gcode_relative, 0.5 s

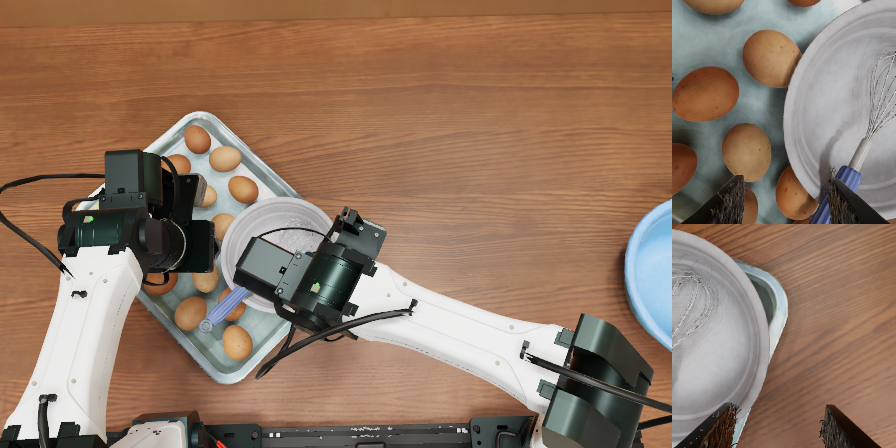R 212 32 134, 34 -8 -94, -42 -91 -7, 38. L 270 226 124, 24 -20 -95, -8 -98 18, 41. Camera 27 33 898, 34 0 -94, -3 -100 -1

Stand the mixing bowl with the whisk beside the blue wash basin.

T1 G91 G1 X3.7 Y3.3 Z-18.8 A-0.3 B0.6 C-0.7 S37.3
T2 G91 G1 X7.0 Y-4.1 Z-16.6 A-0.4 B8.5 C-2.6 S39.7
